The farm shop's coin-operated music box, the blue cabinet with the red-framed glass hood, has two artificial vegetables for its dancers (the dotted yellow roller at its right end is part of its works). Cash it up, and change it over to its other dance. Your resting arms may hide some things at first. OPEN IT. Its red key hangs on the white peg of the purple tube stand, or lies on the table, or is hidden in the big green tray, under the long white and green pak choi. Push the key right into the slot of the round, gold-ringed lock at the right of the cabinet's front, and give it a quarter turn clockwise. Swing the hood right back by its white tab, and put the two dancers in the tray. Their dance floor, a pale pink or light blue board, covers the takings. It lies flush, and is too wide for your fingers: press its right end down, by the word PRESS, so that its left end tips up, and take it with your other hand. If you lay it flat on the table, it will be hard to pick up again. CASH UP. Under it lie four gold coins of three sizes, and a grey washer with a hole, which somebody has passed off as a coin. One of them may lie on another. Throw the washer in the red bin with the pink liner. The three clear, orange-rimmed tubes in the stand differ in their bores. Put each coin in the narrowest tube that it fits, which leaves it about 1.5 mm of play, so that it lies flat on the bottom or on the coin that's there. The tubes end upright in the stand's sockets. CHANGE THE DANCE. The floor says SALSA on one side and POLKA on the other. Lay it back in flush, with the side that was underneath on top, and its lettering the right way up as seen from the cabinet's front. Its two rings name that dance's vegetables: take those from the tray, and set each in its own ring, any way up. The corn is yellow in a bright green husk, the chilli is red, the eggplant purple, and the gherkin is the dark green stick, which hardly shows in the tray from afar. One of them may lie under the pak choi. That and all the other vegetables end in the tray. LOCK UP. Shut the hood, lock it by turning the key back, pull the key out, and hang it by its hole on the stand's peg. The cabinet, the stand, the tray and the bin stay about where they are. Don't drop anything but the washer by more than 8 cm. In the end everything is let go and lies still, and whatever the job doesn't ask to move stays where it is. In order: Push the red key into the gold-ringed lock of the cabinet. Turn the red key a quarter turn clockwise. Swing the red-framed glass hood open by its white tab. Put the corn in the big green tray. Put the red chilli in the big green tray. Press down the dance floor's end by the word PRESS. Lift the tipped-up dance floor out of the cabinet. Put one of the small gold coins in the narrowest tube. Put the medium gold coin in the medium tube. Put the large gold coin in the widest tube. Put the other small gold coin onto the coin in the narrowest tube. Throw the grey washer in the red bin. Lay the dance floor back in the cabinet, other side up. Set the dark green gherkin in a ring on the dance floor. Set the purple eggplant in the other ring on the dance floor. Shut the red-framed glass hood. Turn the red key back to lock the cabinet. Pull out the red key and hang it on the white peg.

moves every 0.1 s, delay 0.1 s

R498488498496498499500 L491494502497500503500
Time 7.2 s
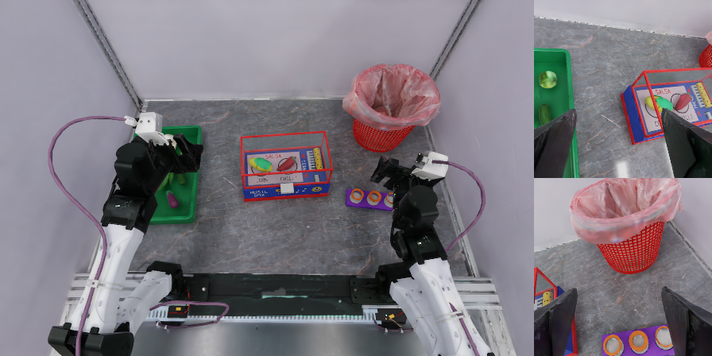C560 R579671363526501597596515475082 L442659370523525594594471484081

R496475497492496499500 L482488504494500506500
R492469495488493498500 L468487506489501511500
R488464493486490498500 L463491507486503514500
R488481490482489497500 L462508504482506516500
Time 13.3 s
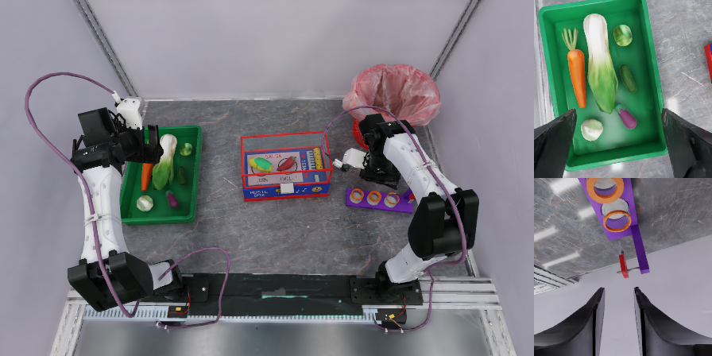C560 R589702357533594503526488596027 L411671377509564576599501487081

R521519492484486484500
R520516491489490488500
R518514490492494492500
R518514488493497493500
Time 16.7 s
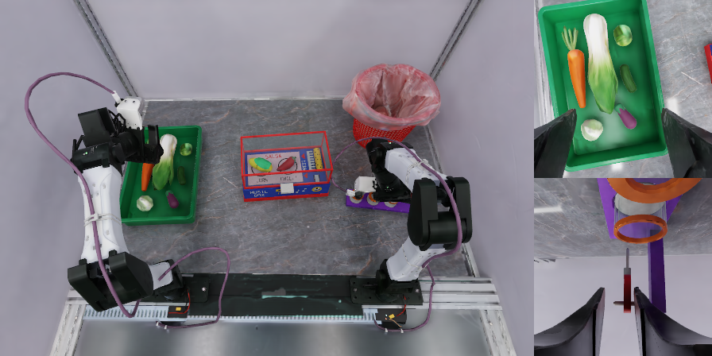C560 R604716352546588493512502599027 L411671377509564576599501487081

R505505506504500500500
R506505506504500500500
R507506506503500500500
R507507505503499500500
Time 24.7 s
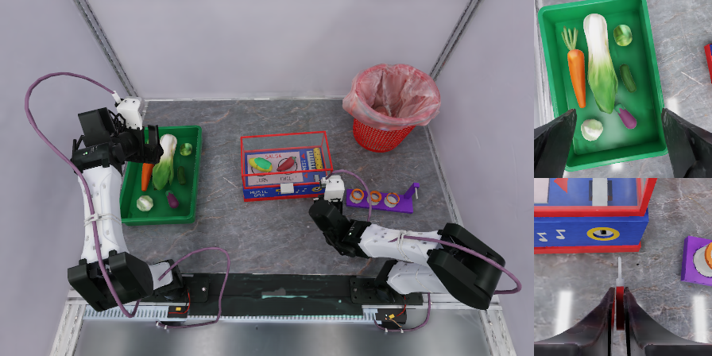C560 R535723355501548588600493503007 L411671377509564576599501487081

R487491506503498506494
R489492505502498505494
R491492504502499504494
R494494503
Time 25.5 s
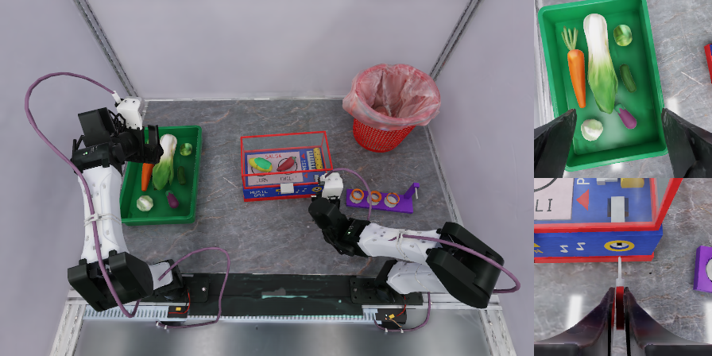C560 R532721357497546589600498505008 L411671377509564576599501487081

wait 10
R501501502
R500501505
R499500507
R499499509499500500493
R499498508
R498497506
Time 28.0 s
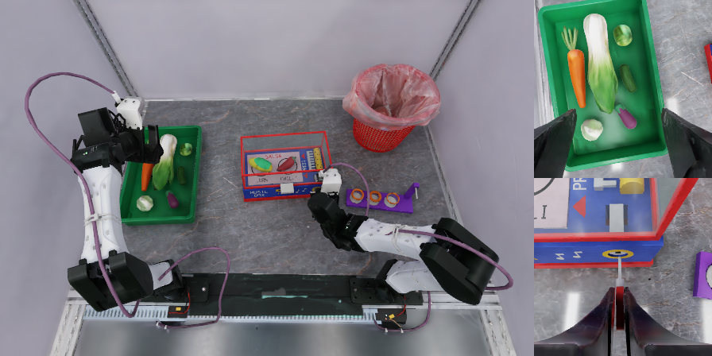C560 R532722360498548588600497504008 L411671377509564576599501487081

R497496507
R496496504
R497495504502500502493
R498496503
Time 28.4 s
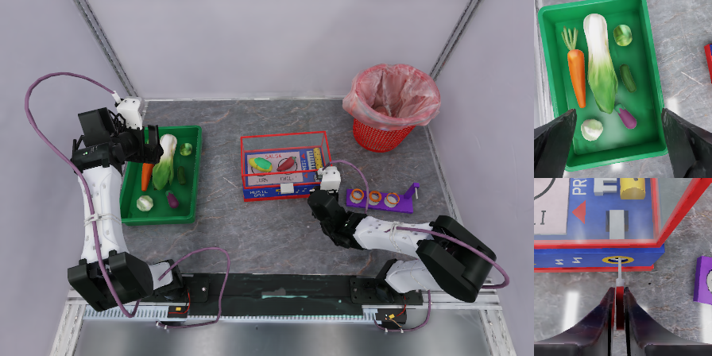C560 R531721361497548588600497505008 L411671377509564576599501487081

R498497502
R498497502
R499498502
R499498502
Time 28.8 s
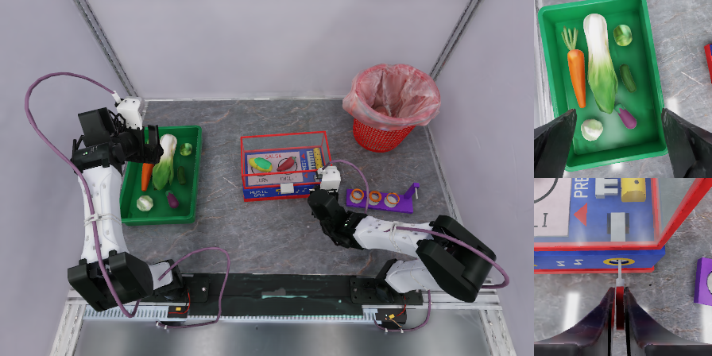C560 R531721361497548588600497505008 L411671377509564576599501487081

R499498501
R499497501
R499498501
R499498501
R499498501
R499497501
R499498501
R499498501
R499498501
R499498501
R499498501
R499498501
R499498501
R499498501
R499498501
R500498501
R500498501
R499498504
R499499507
R499499509
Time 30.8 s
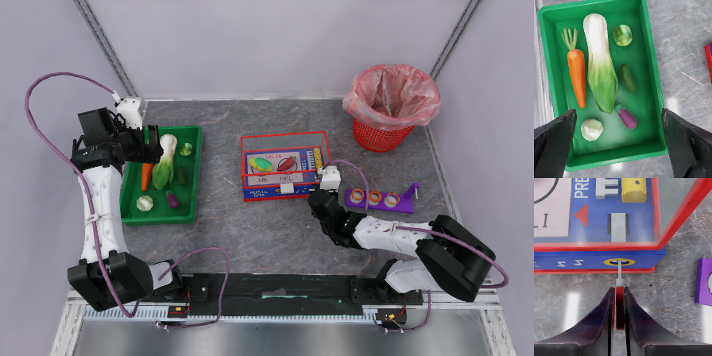C560 R531721362497548588600497505007 L411671377509564576599501487081

R500499511
R500500510
R500500510
R500500507
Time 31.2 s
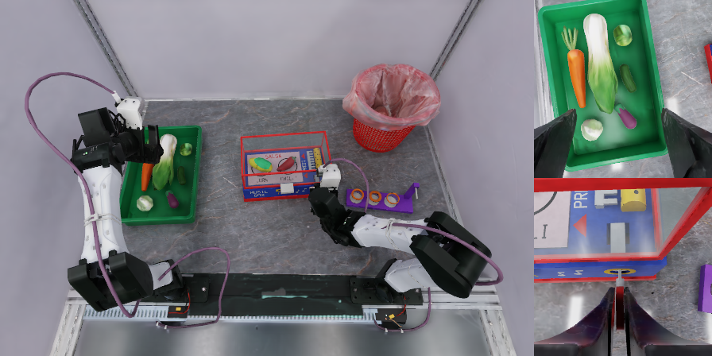C560 R531721364497546589600499504008 L411671377509564576599501487081

R500500504
R500500503
R500500503
R500500503
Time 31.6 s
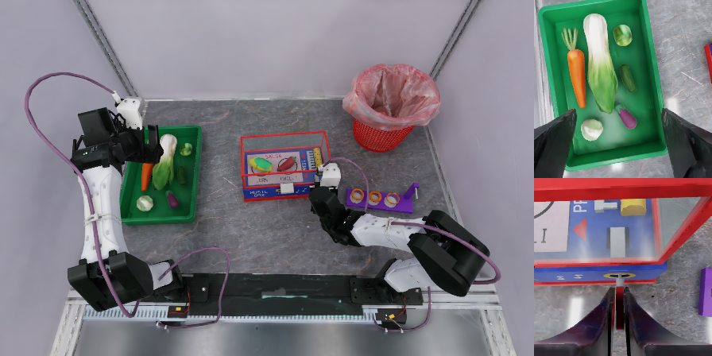C560 R531721365497546589600499504008 L411671377509564576599501487081

R500500503
R500500503
R500500503
R500500502499500504493
R501500502498500508494
R501501502498500515494
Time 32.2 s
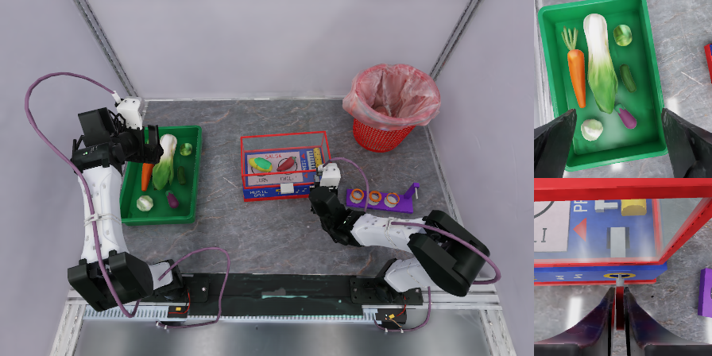C560 R531722365496546589600499505007 L411671377509564576599501487081

R502501501498500522494
R502501501498500528494
R503501501498501530494
R503501501498501530494
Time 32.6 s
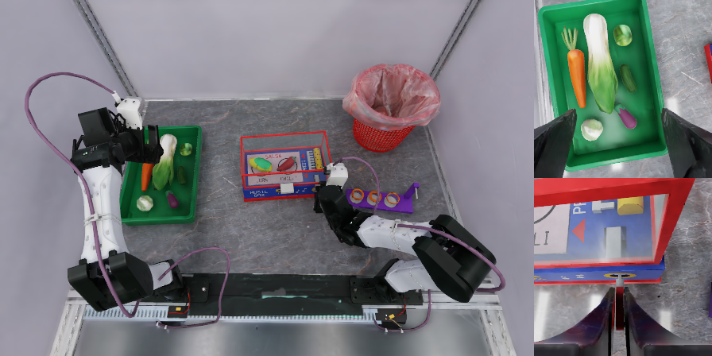C560 R531721365487546588599516506007 L411671377509564576599501487081

R502501501498501530494
R502501501498502530494
R503501501498502530494
R503501501498502530494
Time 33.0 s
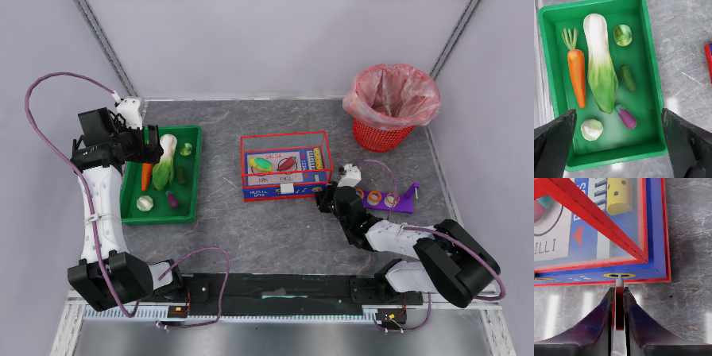C560 R531720365473542587589545506007 L411671377509564576599501487081

R503501501498501530494
R503501501498501529494
R503501501497501528494
R503501501497502525494
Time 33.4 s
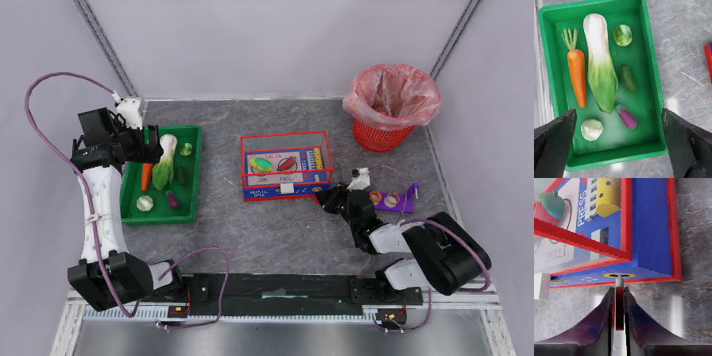C560 R531720365462534586573568506007 L411671377509564576599501487081

R503501501497502521494
R503501501498502514494
R503501501498502509494
R503501501498503505494
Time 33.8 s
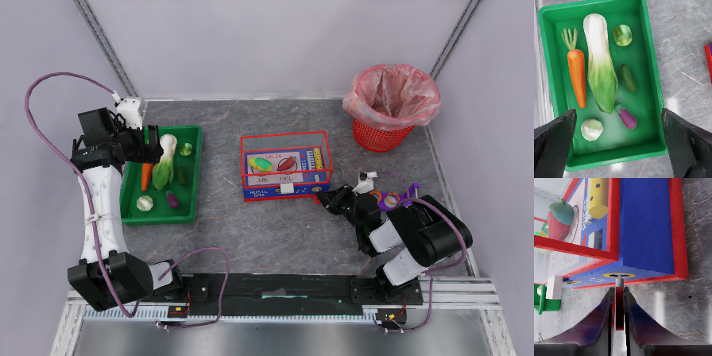C560 R531719365457528586561579505007 L411671377509564576599501487081

R503501501498503503494
R503501501498503502536
R503501500498503502536
R502502500498502502531
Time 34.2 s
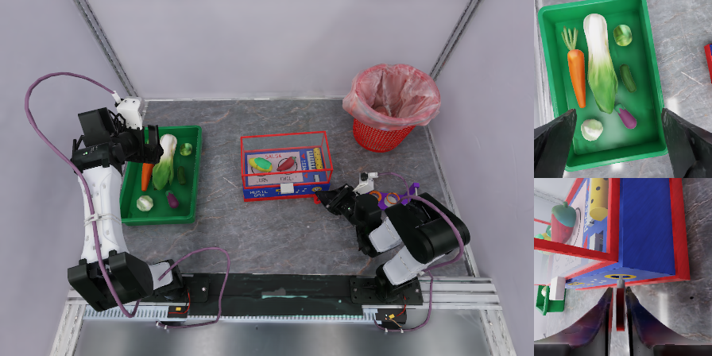C560 R531718366457526587560580506026 L411671377509564576599501487081

R501509496495500500500
R500512493494499494500
R498512491494498488500
R498510490495497481500
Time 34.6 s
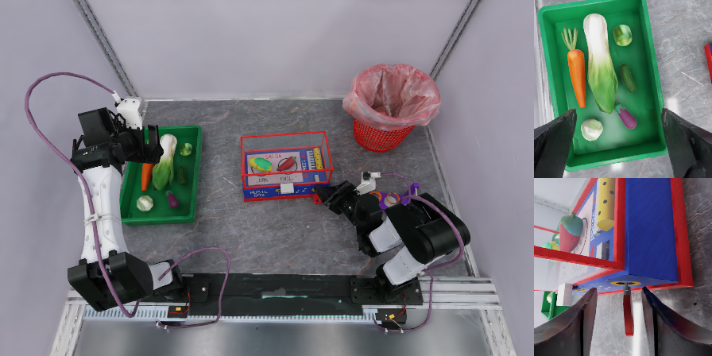C560 R532717366460526588559580503042 L411671377509564576599501487081

R497508491496497475500
R497514490495497469500
R499522489494499465500
R502527489493500463500
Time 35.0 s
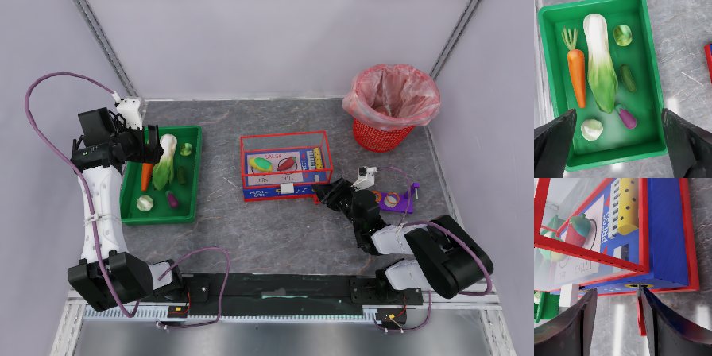C560 R530713366464529589572569507042 L411671377509564576599501487081

R505527490494501462500
R507524490495501462500
R507522489495501462500
R507521488496500462500
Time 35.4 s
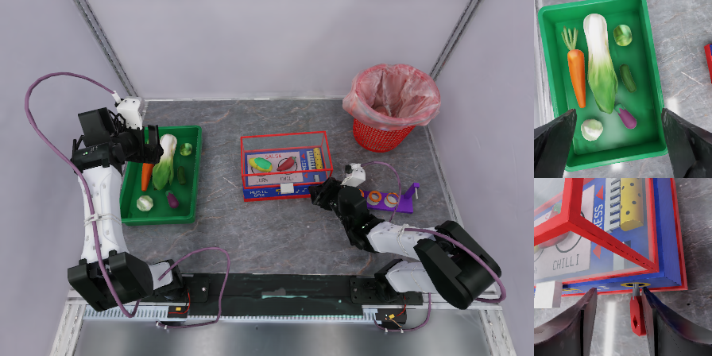C560 R529716367476537590589546505042 L411671377509564576599501487081

R508520488496500462500
R508519489496500461500
R509519490496500461500
R509519490496500461500
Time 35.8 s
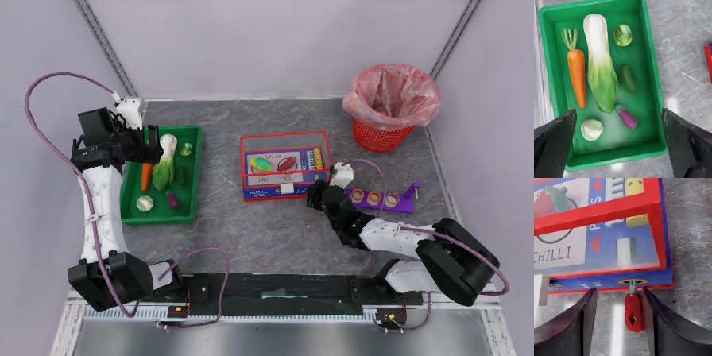C560 R528717366486540590597524504042 L411671377509564576599501487081

R510518490497500461500
R511517490497500461500
R511515490498500461500
R511514490498500461500
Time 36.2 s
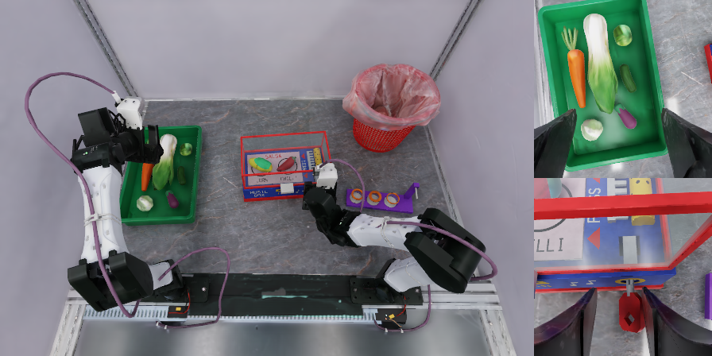C560 R528720366501541591600492502042 L411671377509564576599501487081

R511513490498500460500
R511511490498500460500
R511510490498500461500
R511508490498499464500
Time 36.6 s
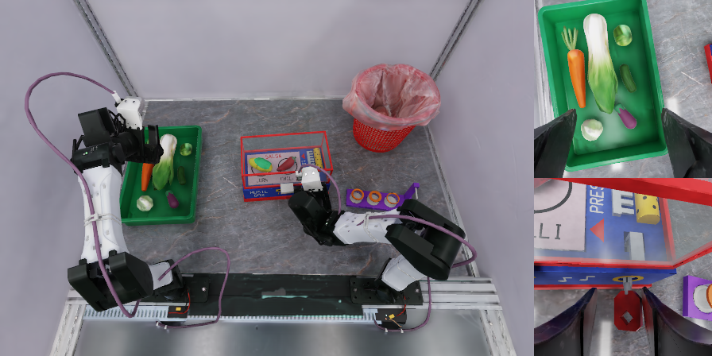C560 R529722365512538592595468501042 L411671377509564576599501487081

R511506491498499467500
R510504492498499475500
R509502493498500481500
R508502493497500486500
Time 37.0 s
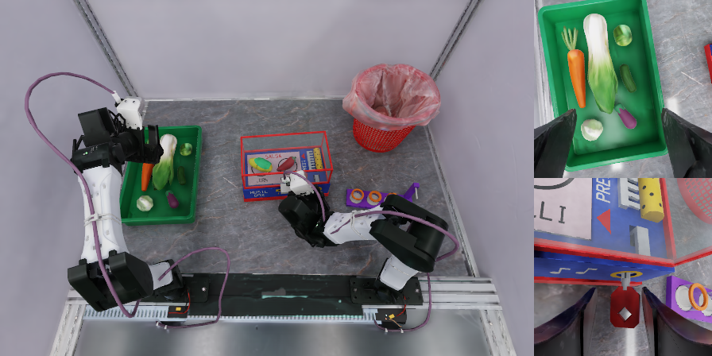C560 R531723365520534592586448501042 L411671377509564576599501487081

R507503493497499488500
R506504493497499489500
R506505493497499489500
R506505494497499490500
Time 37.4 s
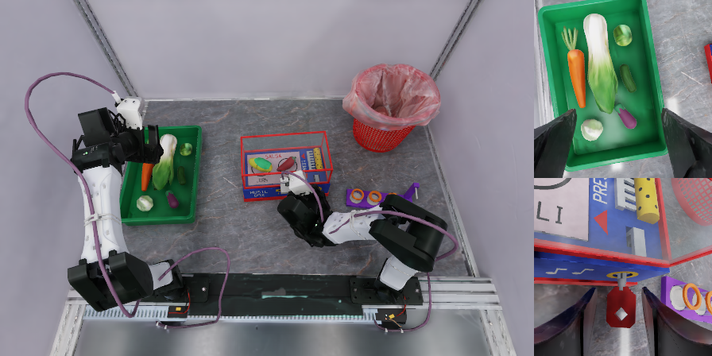C560 R531723365521533592584446501042 L411671377509564576599501487081

R505504495497499493500
R504501497498500496500
R502500499
hold
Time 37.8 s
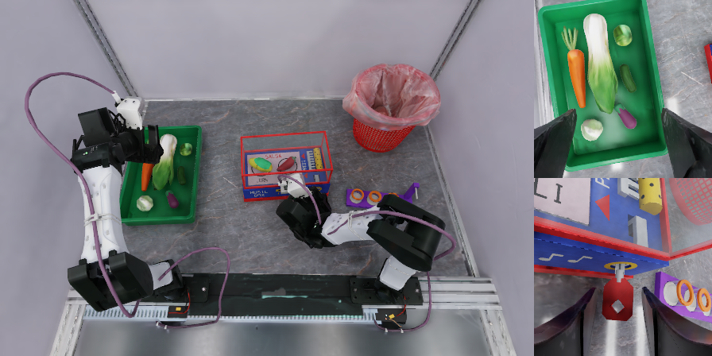C560 R533724363523534591579439503042 L411671377509564576599501487081

R499498501
R498498501
R498498501
R499499501
hold
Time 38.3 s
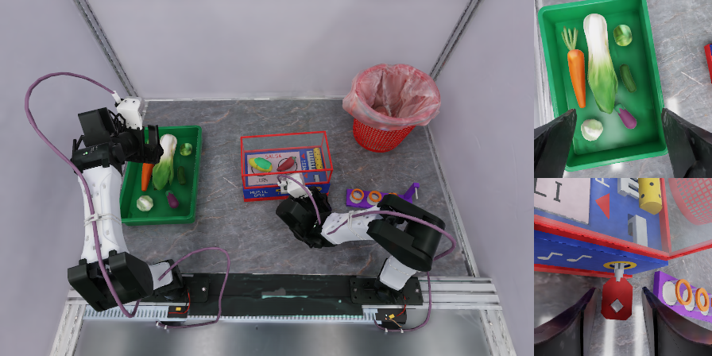C560 R533724363523534591579439503042 L411671377509564576599501487081

hold
R500499500501500501480
R500499500501500501480
R500499500501500501485
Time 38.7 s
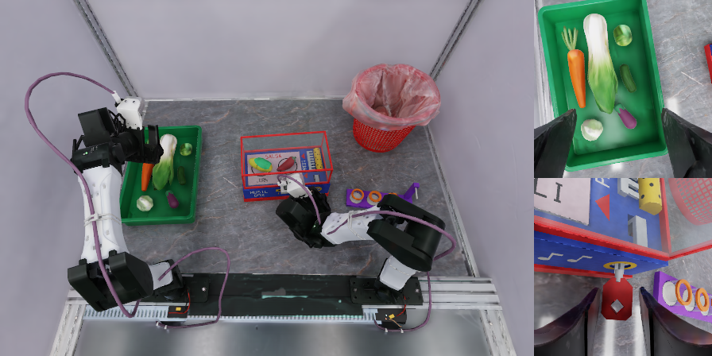C560 R533724363523534591579439503033 L411671377509564576599501487081

R499499500501500501495
R500499501500500506495
R501499501500500511495
R501499501500500519505
R500499500499499527500
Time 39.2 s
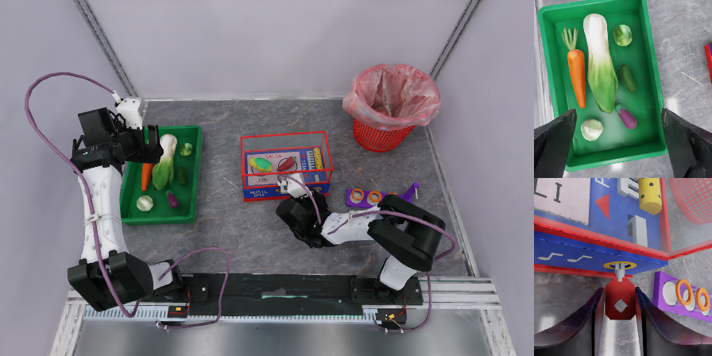C560 R533724363522535591581442504028 L411671377509564576599501487081

R500499500499499531500
R499499501499500533500
R499499501499501533500
R500500501499501533500
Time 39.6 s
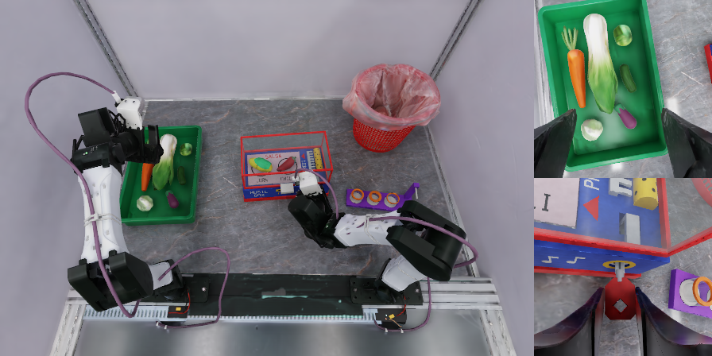C560 R532723363511541591593463505028 L411671377509564576599501487081

R500500501499501533500
R500500501499501533500
R500500501499501529500
R500500501500500526500
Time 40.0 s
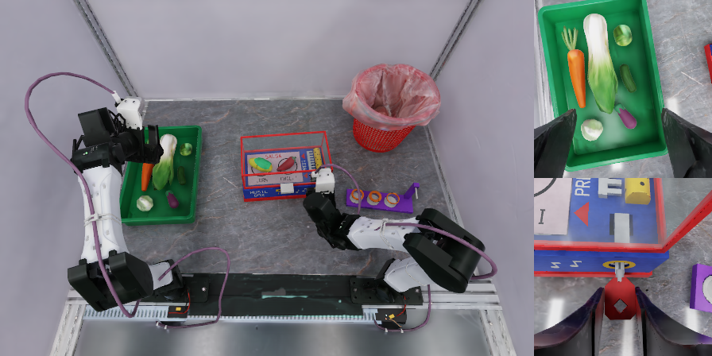C560 R531723363498544590600494505028 L411671377509564576599501487081

R500500501500500518500
R500500501500500513500
R500499501500501508500
R501500501500501506500
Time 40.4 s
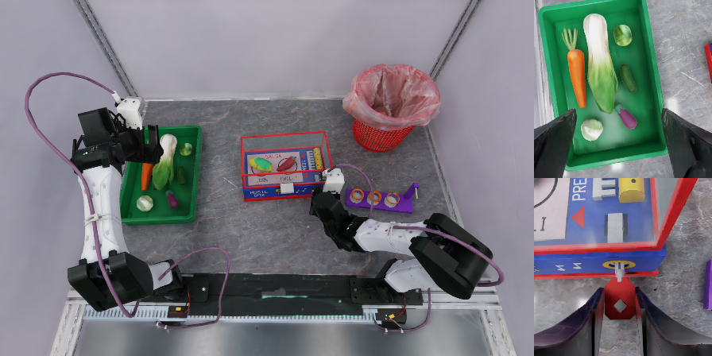C560 R531723363494544590600505505028 L411671377509564576599501487081

R501500501500500506500
R501500501500500505500
R501500501500500504517
R501499501500500502517
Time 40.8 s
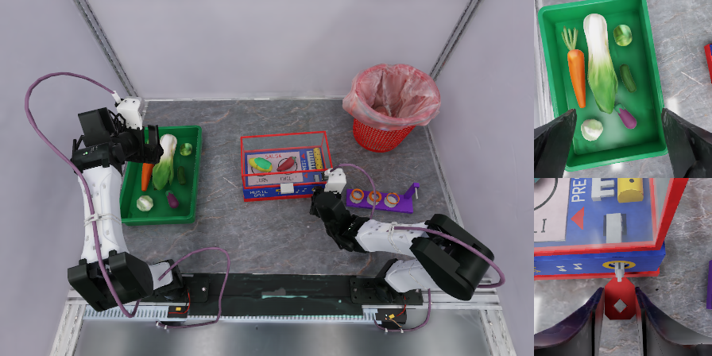C560 R531722363492544590600508505029 L411671377509564576599501487081

R500500500500500501514
R499503497
R499495485
R499485473498498498500
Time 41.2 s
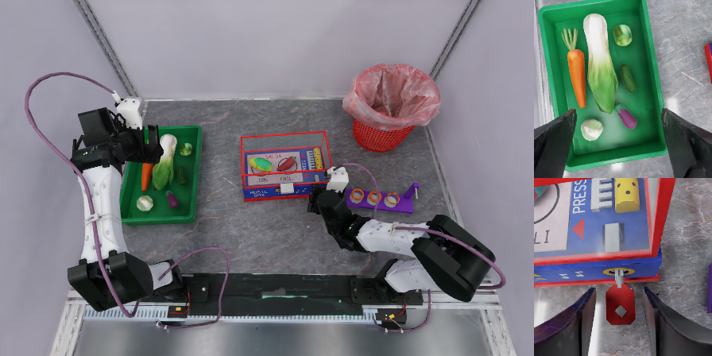C560 R531721364492542590599512503044 L411671377509564576599501487081

R490471471499499496516
R482465473500501493516
R471469484499503488511
R462468492501505487500
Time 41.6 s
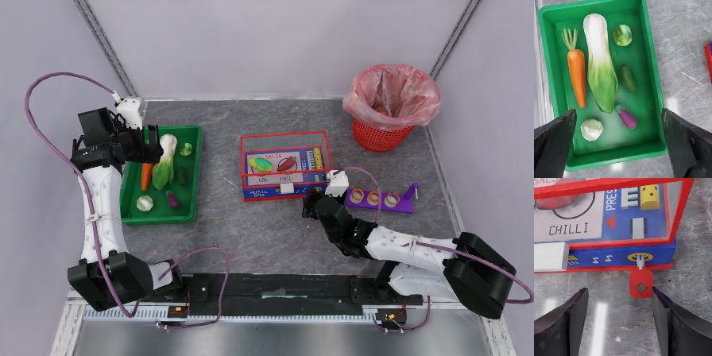C560 R523709356486539591599514509060 L411671377509564576599501487081

R462477496502506486500
R465487496502506485500
R478494497502506486500
R487507505503506489500
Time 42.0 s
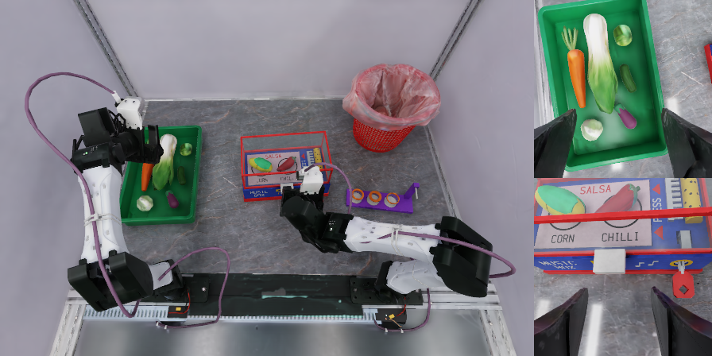C560 R510703355490539592599507508060 L411671377509564576599501487081

R494516510503505491500
R496517511503504493500
R496514514503503495500
R499509515503502496500
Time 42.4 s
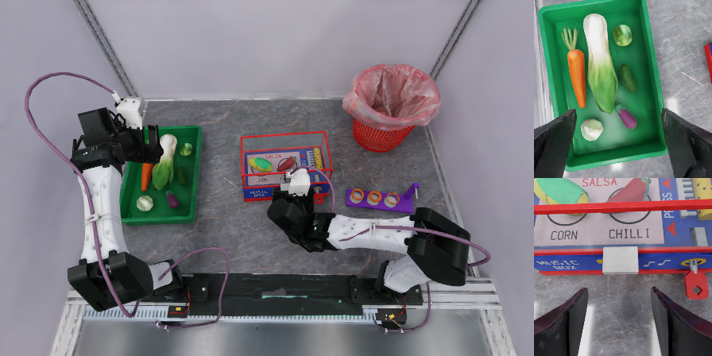C560 R506708356494539592600502506060 L411671377509564576599501487081

R502509517502502495500
R503511514501501494500
R503512511500500493500
R501511509500499493500
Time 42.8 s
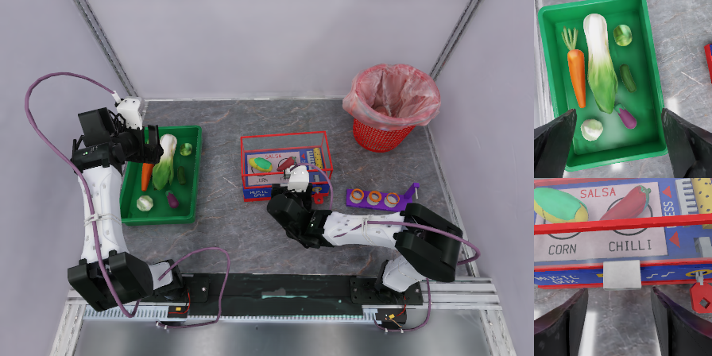C560 R506709361496536593600504503060 L411671377509564576599501487081

R501512509499499493500
R502512509499499493500
R501512509499499494500
R501510506499498494500
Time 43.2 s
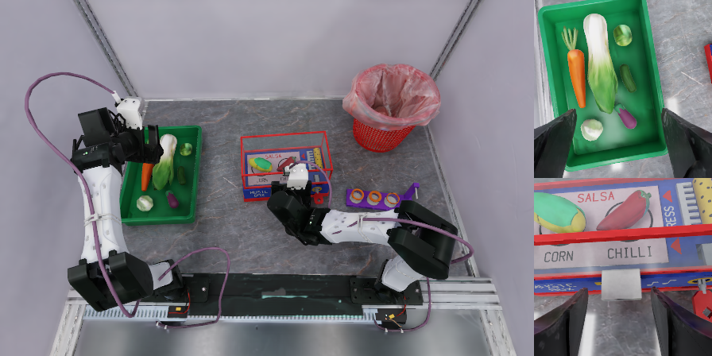C560 R506710364496536593600503502060 L411671377509564576599501487081

R500509503499498494500
R501509501498498493500
R502510500498499493500
R502510500498499493500
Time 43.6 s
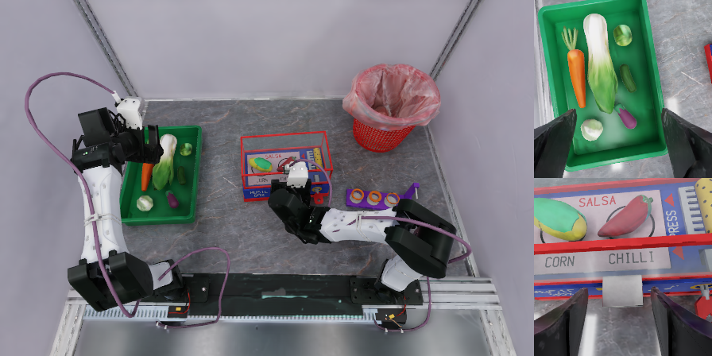C560 R506710365496535593600504503060 L411671377509564576599501487081

R503510500498499493500
R502508500498499494500
R502505500499499496500
R501502500
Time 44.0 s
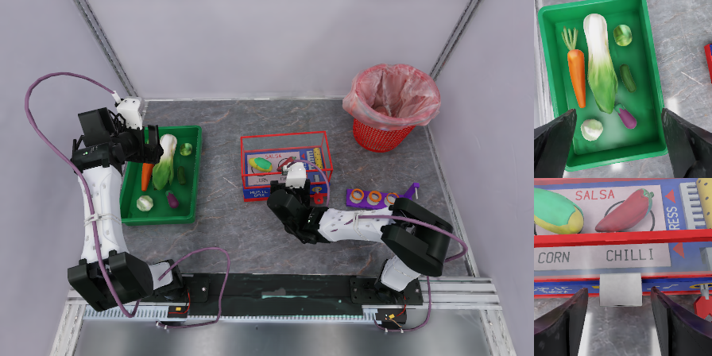C560 R506712365496537593600500504060 L411671377509564576599501487081

hold
hold
hold
hold
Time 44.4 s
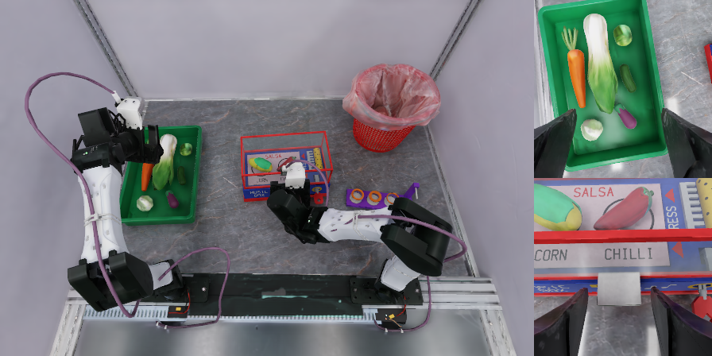C560 R506713365496537593600498505060 L411671377509564576599501487081

R500499500500501500472
R500499500500501500472
R500499500500501500480
R501498501501501500493
